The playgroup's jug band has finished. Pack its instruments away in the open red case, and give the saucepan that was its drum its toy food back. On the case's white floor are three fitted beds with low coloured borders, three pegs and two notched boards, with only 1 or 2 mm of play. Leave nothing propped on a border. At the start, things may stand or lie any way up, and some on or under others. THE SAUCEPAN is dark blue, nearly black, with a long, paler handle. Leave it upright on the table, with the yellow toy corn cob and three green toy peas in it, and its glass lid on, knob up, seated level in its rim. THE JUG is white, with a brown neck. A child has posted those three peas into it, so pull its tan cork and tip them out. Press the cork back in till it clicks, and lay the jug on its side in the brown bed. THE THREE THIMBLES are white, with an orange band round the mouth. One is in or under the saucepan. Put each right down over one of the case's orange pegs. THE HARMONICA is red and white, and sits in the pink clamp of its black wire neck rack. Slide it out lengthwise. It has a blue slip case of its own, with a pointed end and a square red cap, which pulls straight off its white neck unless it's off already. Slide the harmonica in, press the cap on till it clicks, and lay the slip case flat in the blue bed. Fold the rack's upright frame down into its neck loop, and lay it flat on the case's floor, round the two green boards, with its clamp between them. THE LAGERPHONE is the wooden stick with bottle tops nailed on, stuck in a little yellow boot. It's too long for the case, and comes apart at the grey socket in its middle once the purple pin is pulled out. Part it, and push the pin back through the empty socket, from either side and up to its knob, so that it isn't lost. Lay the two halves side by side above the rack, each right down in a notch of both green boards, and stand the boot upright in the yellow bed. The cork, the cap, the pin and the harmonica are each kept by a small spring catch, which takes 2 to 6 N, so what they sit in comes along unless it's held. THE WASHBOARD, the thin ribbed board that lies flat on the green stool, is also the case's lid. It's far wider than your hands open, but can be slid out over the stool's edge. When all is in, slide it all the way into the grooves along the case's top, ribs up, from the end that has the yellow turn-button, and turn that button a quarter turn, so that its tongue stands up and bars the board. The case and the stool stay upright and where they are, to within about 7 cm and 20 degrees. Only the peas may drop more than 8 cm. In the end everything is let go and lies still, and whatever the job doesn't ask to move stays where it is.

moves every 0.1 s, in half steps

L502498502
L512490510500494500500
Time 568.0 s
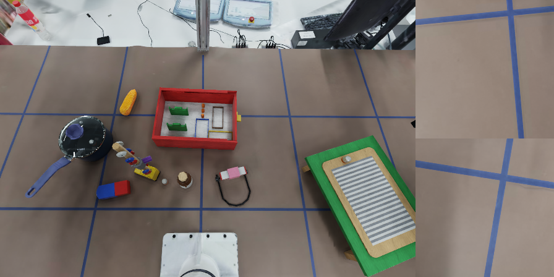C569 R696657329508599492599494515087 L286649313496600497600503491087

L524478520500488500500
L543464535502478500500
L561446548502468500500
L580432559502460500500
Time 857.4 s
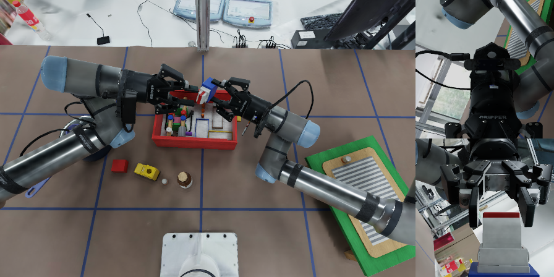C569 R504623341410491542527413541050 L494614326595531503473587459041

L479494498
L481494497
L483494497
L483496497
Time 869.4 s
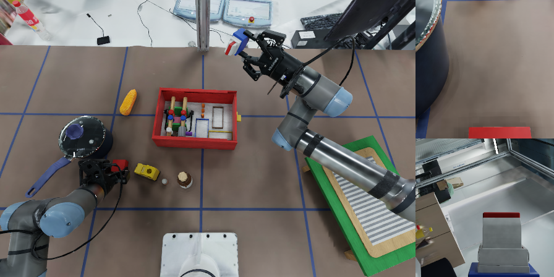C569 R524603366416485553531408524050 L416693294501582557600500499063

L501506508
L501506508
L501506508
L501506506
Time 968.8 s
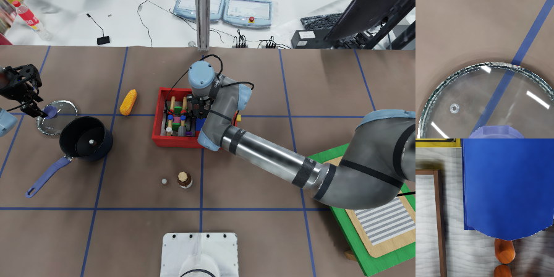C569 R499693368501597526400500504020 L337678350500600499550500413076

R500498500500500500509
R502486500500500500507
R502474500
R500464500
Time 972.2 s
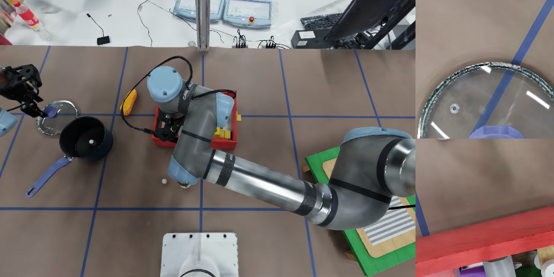C569 R480668330501599514404497527028 L337678350500600499550500413076

R489494486
R492496491
R493496493
R495498497
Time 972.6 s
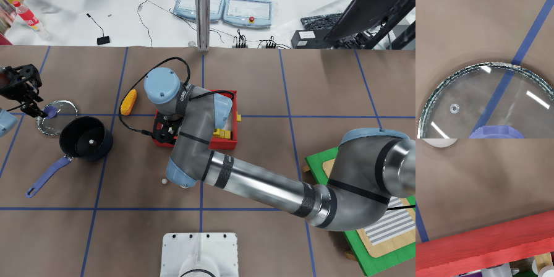C569 R479668329501599513404497528028 L337678350500600499550500413076

hold
hold
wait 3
R492506477498504500500
R471514418492514503500
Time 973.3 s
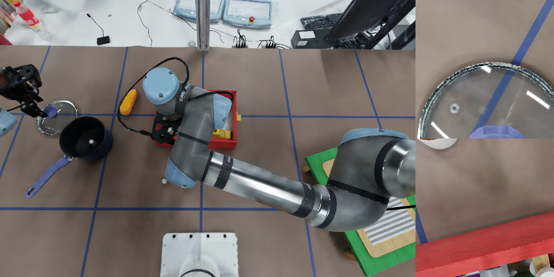C569 R478668328500599513404497528028 L337678350500600499550500413076

R445524339485528505500
R428528269478538504500
R442524301480534504500
R446520290480536502500
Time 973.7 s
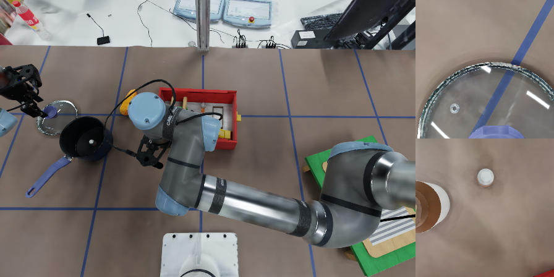C569 R470670306500600506408497540028 L337678350500600499550500413076

R459514327484530499500
R473510373487522498500
R485506417492514499500
R492502455496508499500
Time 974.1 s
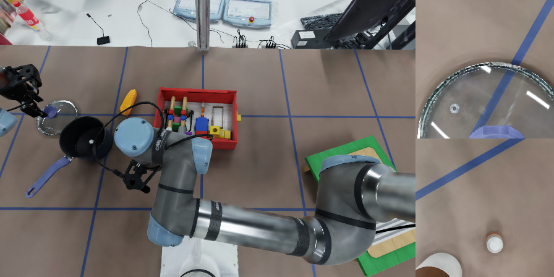C569 R466672290500600501413500549028 L337678350500600499550500413076

R496500476
R498502488
R499500494
hold
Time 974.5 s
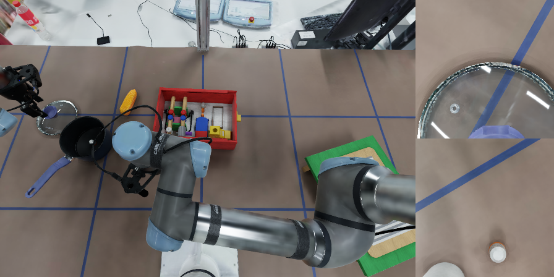C569 R466672288501600500414500550028 L337678350500600499550500413076

hold
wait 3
R498512498500500500509
R495522495500500500509
R492534489500500500509
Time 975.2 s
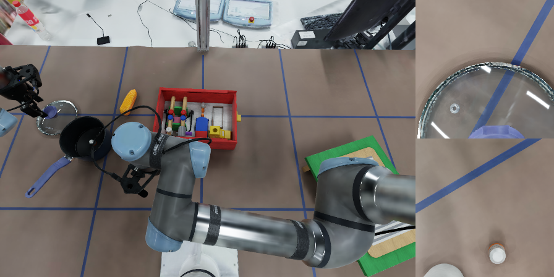C569 R466672287501600500414500550030 L337678350500600499550500413076

R491542485500500500509
R494536487
R494538487
R494540487
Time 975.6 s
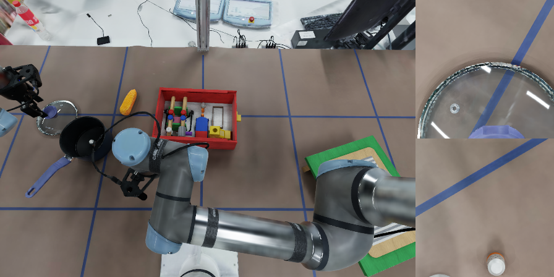C569 R464676286500600500414500550037 L337678350500600499550500413076

R495544485
R495548485
R496540489
R498540490
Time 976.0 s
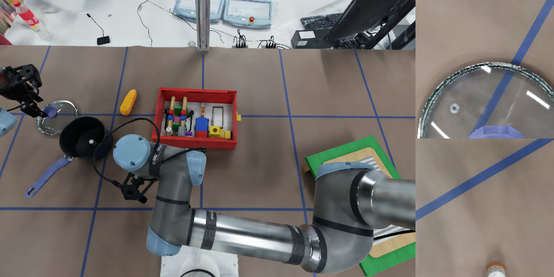C569 R463680284500600500414500550037 L337678350500600499550500413076

R498538490
R499538492
R499538492
R501534492
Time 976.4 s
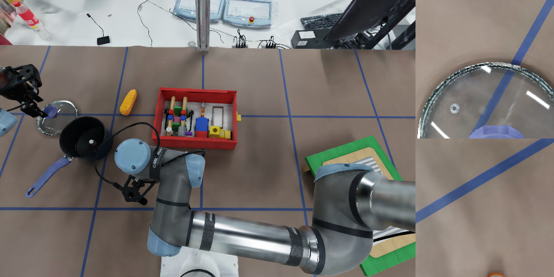C569 R462685283500600500414500550037 L337678350500600499550500413076

R501534494
R501530496
R504530497
R504528499
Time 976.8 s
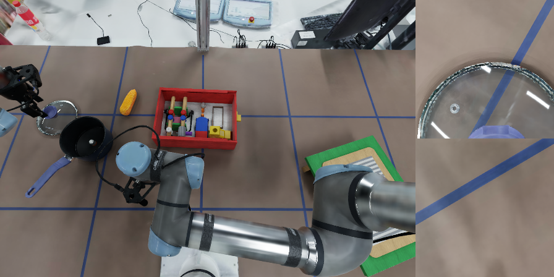C569 R462688282500600500414500550037 L337678350500600499550500413076

R504526499
R506526499
R506522499
R506522499
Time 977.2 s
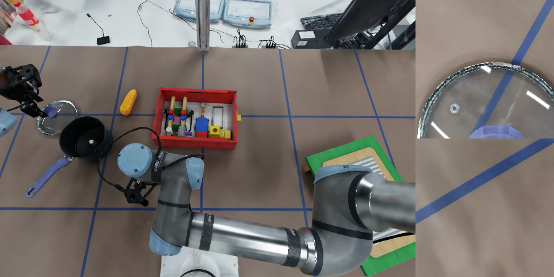C569 R462690282500600500414500550037 L337678350500600499550500413076

R506520499
R504518499
R504518499
R504516499
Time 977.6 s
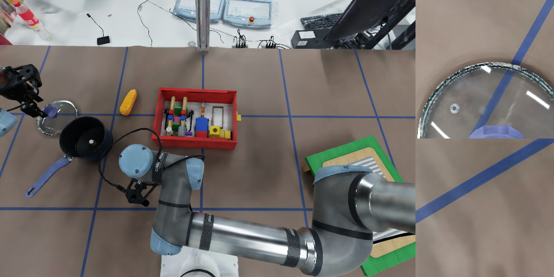C569 R462691282500600500414500550037 L337678350500600499550500413076

R504516499
R504514499
R504514499
R504514499
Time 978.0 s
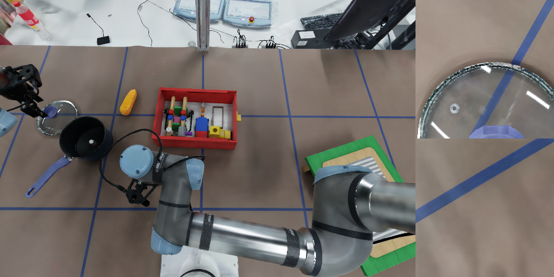C569 R462693282500600500414500550037 L337678350500600499550500413076

R504514499
R504514499
R504514499
R504514499
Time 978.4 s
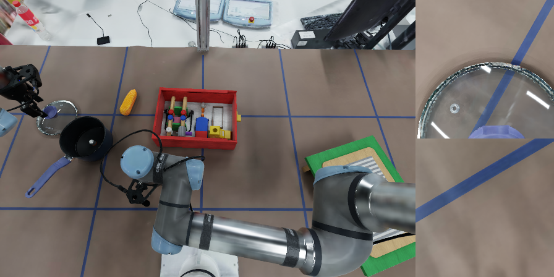C569 R462694282500600500414500550037 L337678350500600499550500413076

R504514499
R504512499
R504510499
R504508499
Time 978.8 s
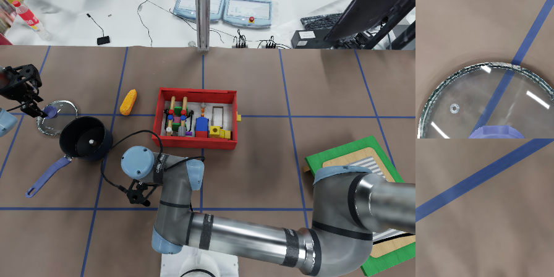C569 R462695282500600500414500550037 L337678350500600499550500413076

R504506499
R504506499
R504504501
R504504501
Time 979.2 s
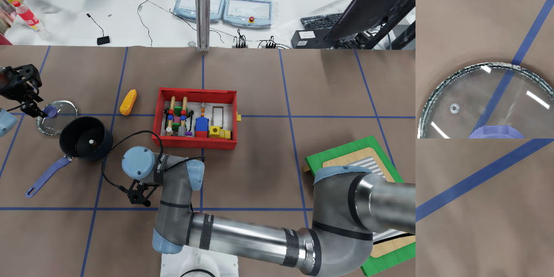C569 R462695282500600500414500550037 L337678350500600499550500413076

R502502500
hold
hold
hold
R498498500498500500463
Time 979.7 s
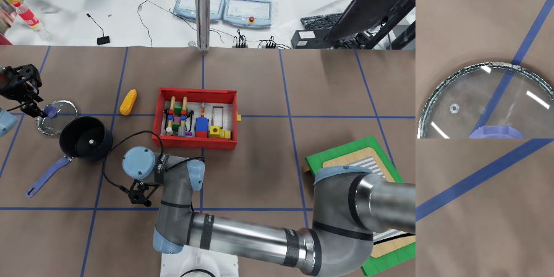C569 R463696282501600500414500550037 L337678350500600499550500413076

R498498500498500500463
R498498500500500500463
R498496502
R499496504500500500473
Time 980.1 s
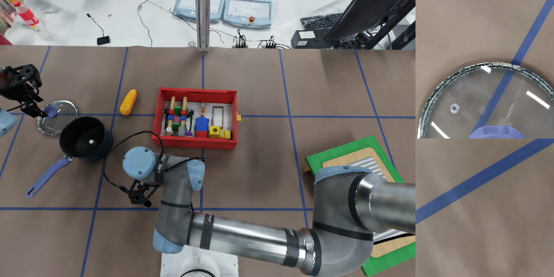C569 R463696282501600500414501550020 L337678350500600499550500413076

R499496504500500500480
R498496502500500502480
R498498502500500502480
hold
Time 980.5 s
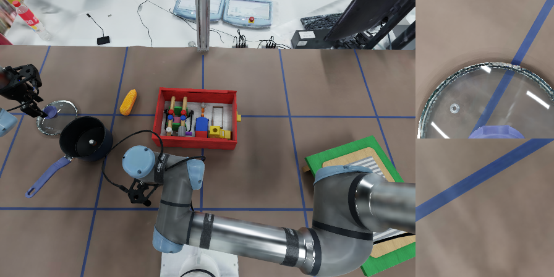C569 R462695282500600500414500550020 L337678350500600499550500413076

hold
R502490500
R504480499
R504468499
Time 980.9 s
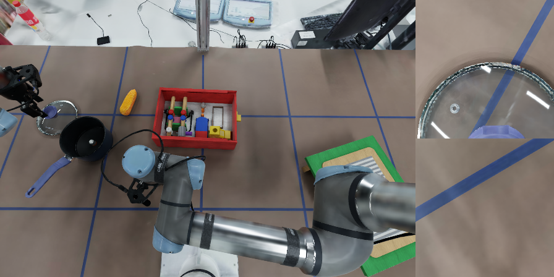C569 R462694282499600500414500550020 L337678350500600499550500413076

R504460499
R504456499
R504466499
R504476499
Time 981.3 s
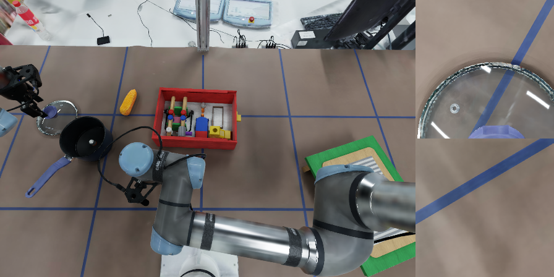C569 R462689282499600500414500550020 L337678350500600499550500413076

R502488498
R502494498
hold
hold
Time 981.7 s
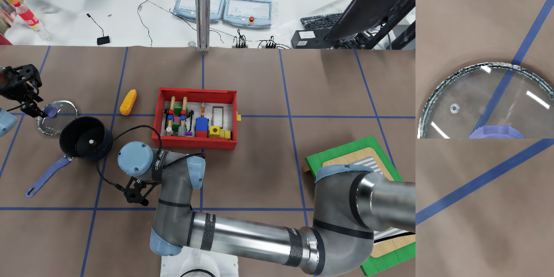C569 R462688282500600500414500550020 L337678350500600499550500413076

hold
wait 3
R496460535
R495366607
R498268671
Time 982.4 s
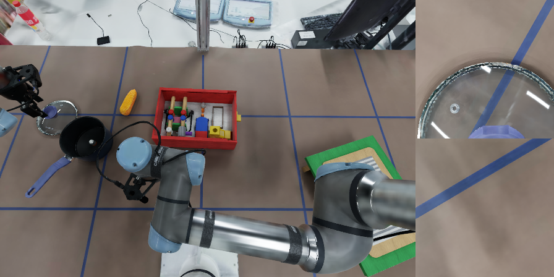C569 R463686284500600500414500550020 L337678350500600499550500413076

R500284658
R501332620
R507352596
R505400562
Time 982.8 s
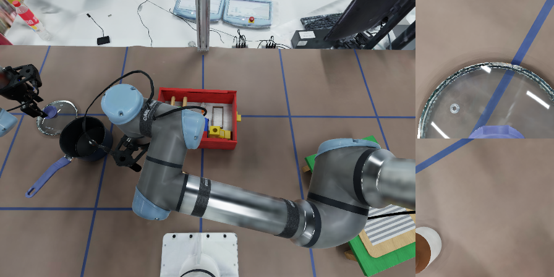C569 R463662302500600500414500550020 L337678350500600499550500413076

R503430542
R501456526
R500476514
R499486508
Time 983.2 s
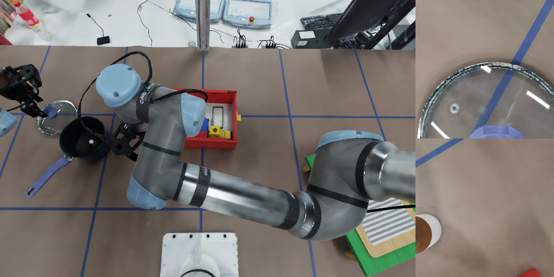C569 R463654307500600500414500550020 L337678350500600499550500413076

R499492504
hold
hold
R500504498
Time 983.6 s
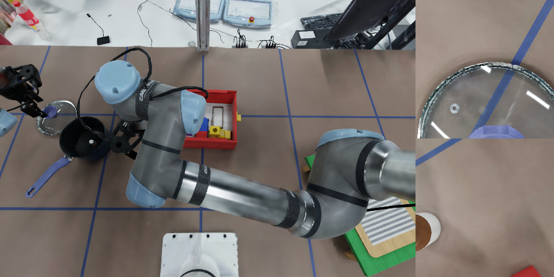C569 R463652307500600500414500550020 L337678350500600499550500413076

R500504498
R500504498
R500504498
R500504498
R502504498
R502504498
R502504498
R502504498
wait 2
R510514525500498498490
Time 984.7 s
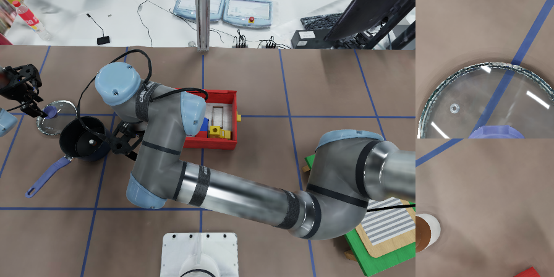C569 R463653307500600500414500550020 L337678350500600499550500413076

R538546589500490498490
R582586674500478498490
R578578667502480500490
R626604727500474500490
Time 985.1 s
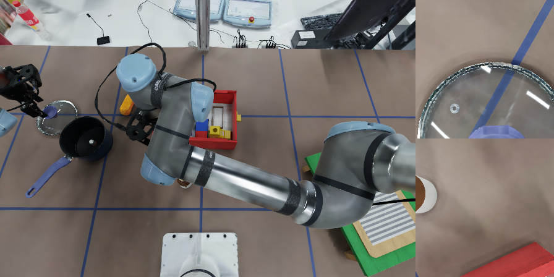C569 R469661321501600500411501545020 L337678350500600499550500413076

R605578676500480500490
R648590715500474500490
R619566666500480500490
R644568682500478502490
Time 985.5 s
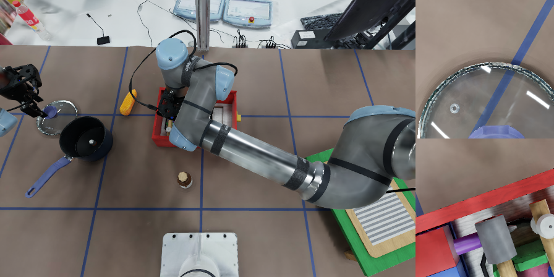C569 R484672344501600500407501536020 L337678350500600499550500413076

R634556657500482502490
R604540618500486502490
R571524579500492502490
R540510544
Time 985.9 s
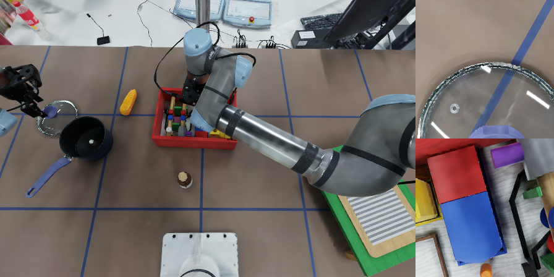C569 R496677358501600500405501530020 L337678350500600499550500413076

R521502525
R511498514
R506498509
R503496506
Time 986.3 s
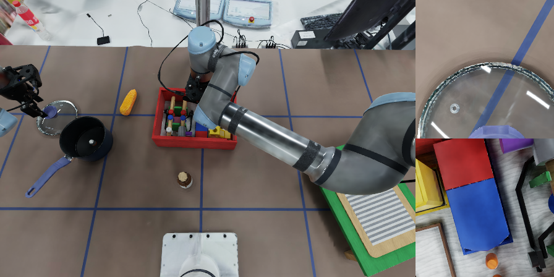C569 R499678361500600500405500530020 L337678350500600499550500413076

R501498504
hold
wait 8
R498510498
R498522498
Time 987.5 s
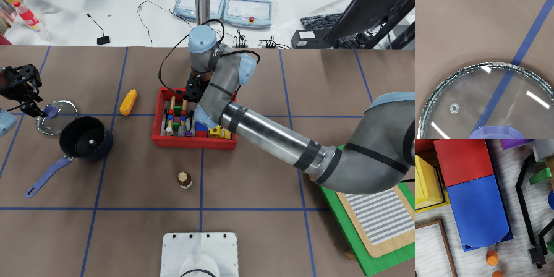C569 R499678362500600500405500530020 L337678350500600499550500413076

R498532498
R498538498
R500538498
R500530498
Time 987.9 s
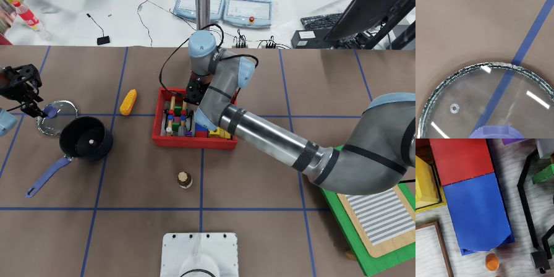C569 R499682361500600500405500530020 L337678350500600499550500413076

R500528498
R500526498
R498526498
R498524498
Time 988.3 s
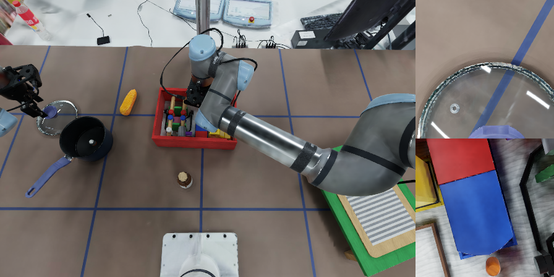C569 R499685361500600500405500530020 L337678350500600499550500413076

R498524500
R500520500
R500518500
R500516498
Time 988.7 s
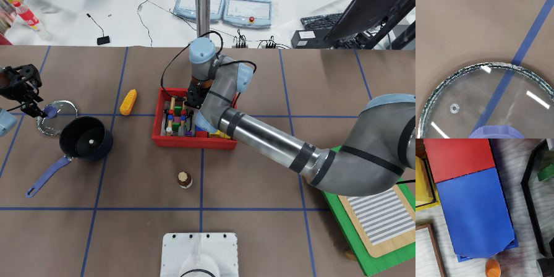C569 R499687361500600500405500530020 L337678350500600499550500413076

R500516498
R500514498
R500514498
R500512498
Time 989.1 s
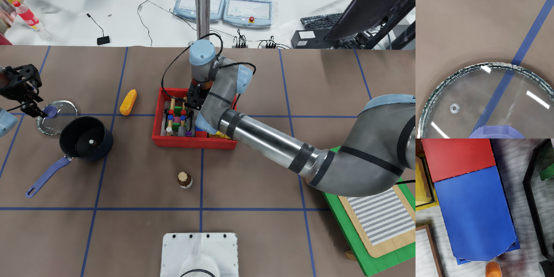C569 R499689361500600500405500530020 L337678350500600499550500413076

R500512500
R500512500
R500512500
R502512500
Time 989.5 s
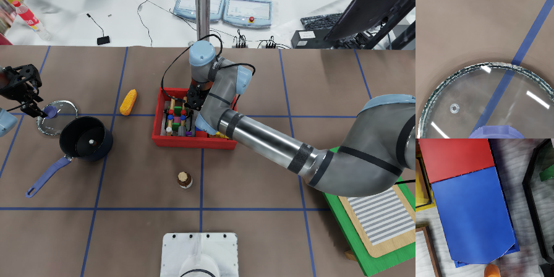C569 R499690361500600500405500530020 L337678350500600499550500413076

R502512500
R502510500
R502510500
R502510500
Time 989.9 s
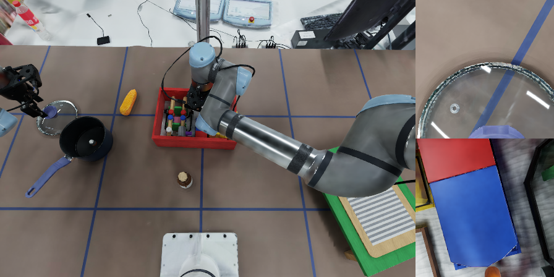C569 R499691361500600500405500530020 L337678350500600499550500413076

R502510502
R502510502
R502510502
R502508502
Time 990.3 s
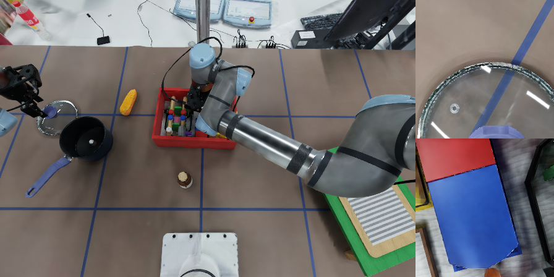C569 R499692361500600500405500530020 L337678350500600499550500413076

R502506502
R502504502
hold
hold
hold
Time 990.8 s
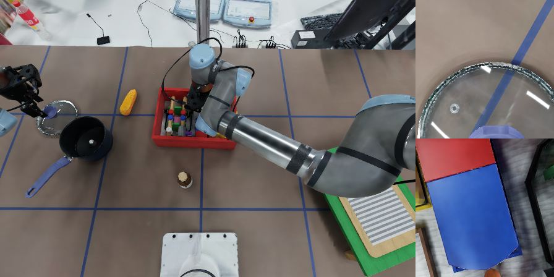C569 R499693361500600499405500530020 L337678350500600499550500413076

R502500502502500500514
R502500502502500500508
R502500502502500500508
R502500500500500500508
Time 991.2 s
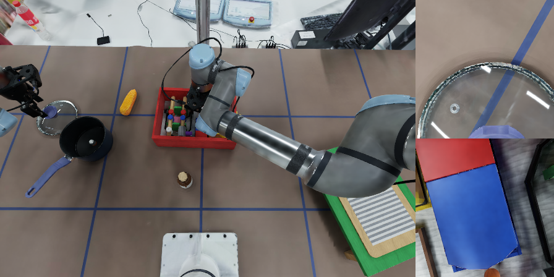C569 R498692361500600500405500530025 L337678350500600499550500413076

R502490500500500500507
R504478497
R504466497
R504458499
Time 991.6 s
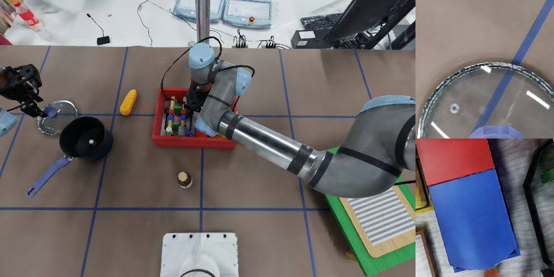C569 R498690361500600500405500530028 L337678350500600499550500413076

R505454503
R505452503
R503452504
R503450504
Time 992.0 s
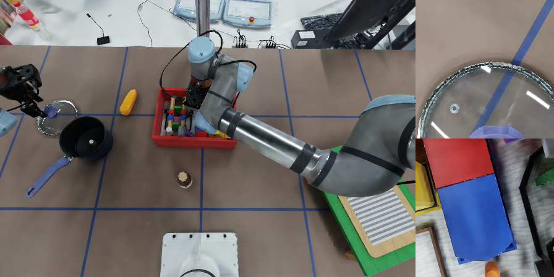C569 R498685361500600500405500530028 L337678350500600499550500413076

R503450504
R503448504
R505460503
R505472503
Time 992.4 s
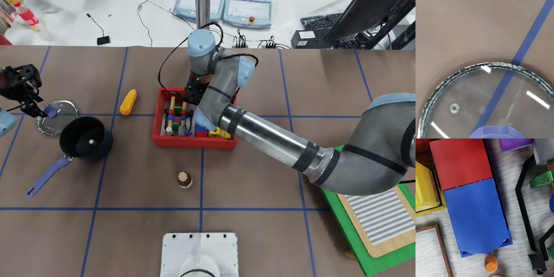C569 R498679361500600500405500530028 L337678350500600499550500413076

R505484503
R505492503
R503496504
R502498502
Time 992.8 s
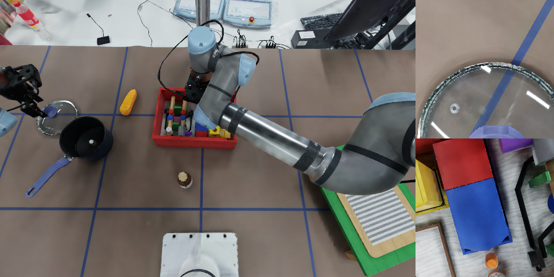C569 R499678361500600500405500530028 L337678350500600499550500413076

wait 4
L515488493
L546460474
L575434454
L582426445
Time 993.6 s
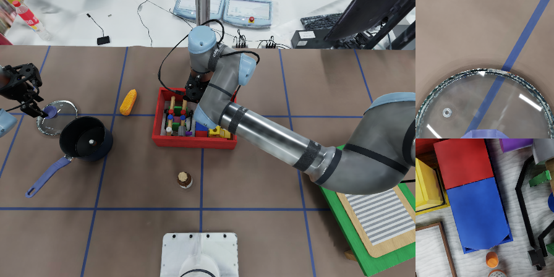C569 R499678361500600500405500530028 L341674348500600500550500413076

L565442454
L543460468
L525478481
L512490490
